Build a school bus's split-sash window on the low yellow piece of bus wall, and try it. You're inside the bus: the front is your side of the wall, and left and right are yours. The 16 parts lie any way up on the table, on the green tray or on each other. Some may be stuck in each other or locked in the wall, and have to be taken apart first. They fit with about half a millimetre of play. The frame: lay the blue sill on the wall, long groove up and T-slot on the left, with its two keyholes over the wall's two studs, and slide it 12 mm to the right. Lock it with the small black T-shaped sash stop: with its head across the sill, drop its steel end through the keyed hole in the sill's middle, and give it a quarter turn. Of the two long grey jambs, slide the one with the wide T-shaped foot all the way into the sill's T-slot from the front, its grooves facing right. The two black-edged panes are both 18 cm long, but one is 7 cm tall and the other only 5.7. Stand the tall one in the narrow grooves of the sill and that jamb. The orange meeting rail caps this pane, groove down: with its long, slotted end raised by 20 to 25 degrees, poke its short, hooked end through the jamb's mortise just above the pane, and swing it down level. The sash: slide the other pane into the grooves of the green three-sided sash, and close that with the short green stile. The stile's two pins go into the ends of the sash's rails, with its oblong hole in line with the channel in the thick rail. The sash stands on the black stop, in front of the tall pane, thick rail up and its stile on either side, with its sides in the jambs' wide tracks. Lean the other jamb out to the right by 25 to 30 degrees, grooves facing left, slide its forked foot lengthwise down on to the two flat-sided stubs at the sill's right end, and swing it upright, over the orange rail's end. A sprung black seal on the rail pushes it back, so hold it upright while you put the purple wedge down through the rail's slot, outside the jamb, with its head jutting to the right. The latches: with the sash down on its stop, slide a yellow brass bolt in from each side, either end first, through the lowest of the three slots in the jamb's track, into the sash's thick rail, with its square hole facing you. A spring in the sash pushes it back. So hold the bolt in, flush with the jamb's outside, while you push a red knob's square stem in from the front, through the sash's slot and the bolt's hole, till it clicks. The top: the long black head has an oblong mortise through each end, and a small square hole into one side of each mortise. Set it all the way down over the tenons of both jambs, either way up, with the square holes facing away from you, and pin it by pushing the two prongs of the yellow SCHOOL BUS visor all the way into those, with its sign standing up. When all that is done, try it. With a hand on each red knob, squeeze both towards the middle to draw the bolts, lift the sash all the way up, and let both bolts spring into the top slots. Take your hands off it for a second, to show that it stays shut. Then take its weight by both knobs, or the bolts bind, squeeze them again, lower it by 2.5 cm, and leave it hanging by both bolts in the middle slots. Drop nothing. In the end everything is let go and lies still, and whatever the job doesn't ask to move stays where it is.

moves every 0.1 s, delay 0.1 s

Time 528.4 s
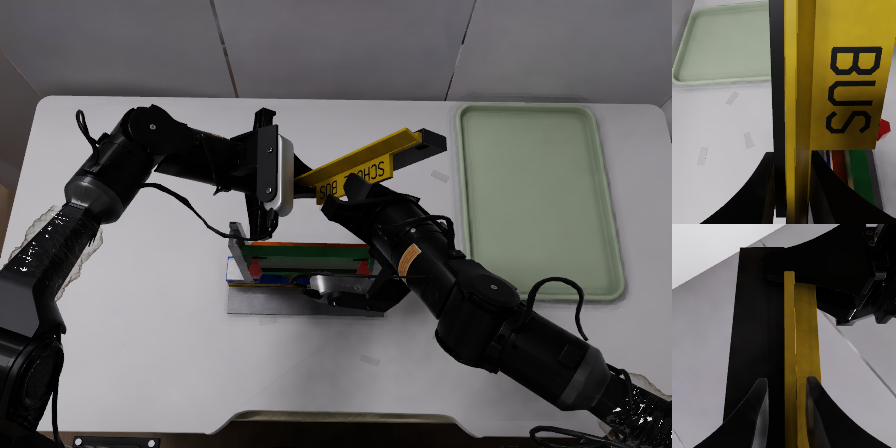C568 R508648322457548576420440493018 L498670331579561507499512401016

R495501503
R495501503
R495502503
R496501503
R496502503
R496502503
R496501502
R496502502
R496502502
R496502502
R496502502
R496502502
R496501502
R497501502
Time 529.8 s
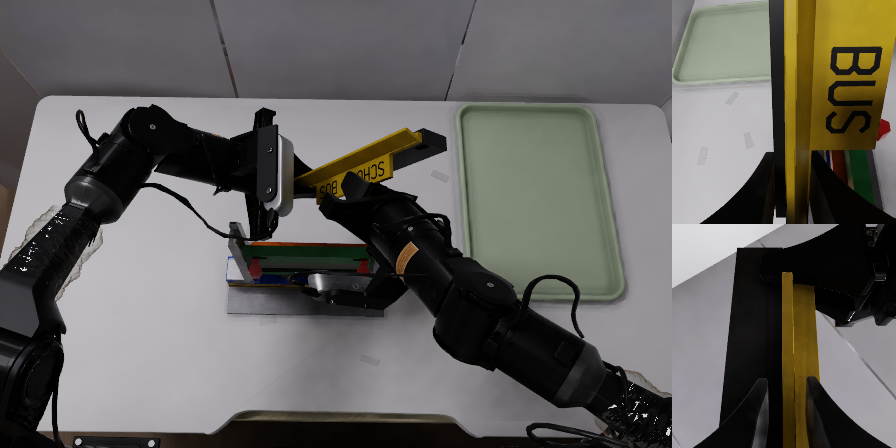C568 R507649322457548576420440493018 L498670331579561507499512401016

hold
hold
hold
hold
R500499501501500501482
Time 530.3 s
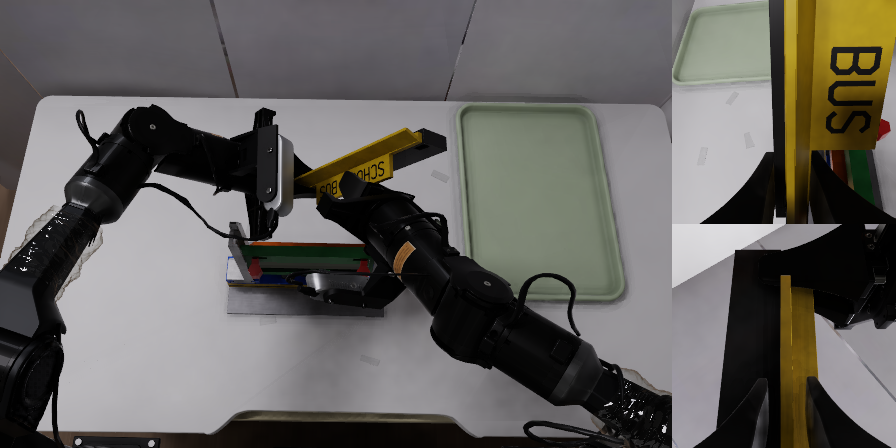C568 R507649323456548576420440492018 L498670331579561507499512401016

R500499500501500501482
R500500500500500500495
R501501499500500500495
R501501499500500499495
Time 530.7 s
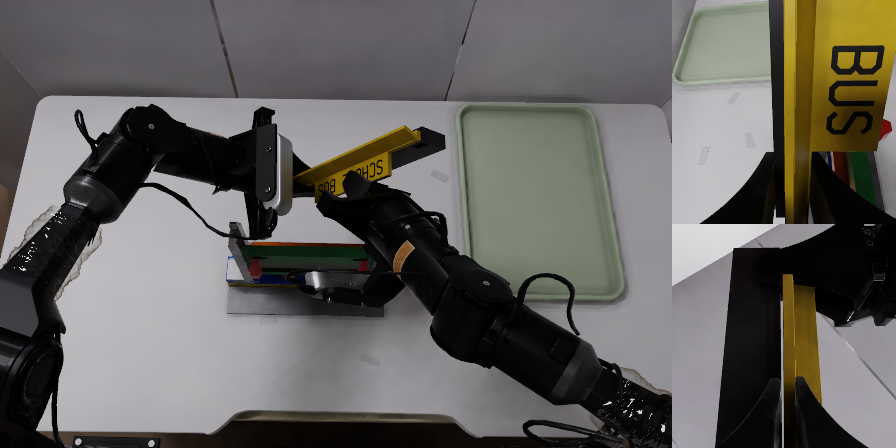C568 R507648323456547577421439492006 L498670331579561508500513401016

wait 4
R498498499
R496496499
R495494500
R494493499
R492491499
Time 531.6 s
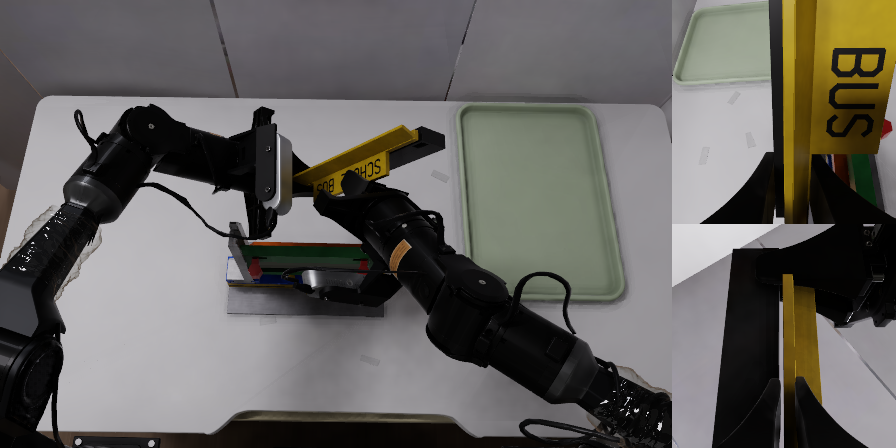C568 R506648323458548577420440493006 L498670331579561508500513401016

R491490499
R492490499
R494491499
R497493499
